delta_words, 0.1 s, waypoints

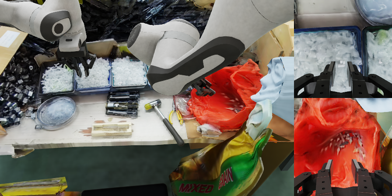R 191 571 586, 71 70 12, 16 1 -99, 30. L -268 639 755, 0 100 -1, -100 0 -3, 20. Camera 727, -1 72 69, 100 2 0

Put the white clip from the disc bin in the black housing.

R right 2 down 3 near 7 tipnear 1 ccw 2 tipleft 1 L right 0 ccw 1 open 1
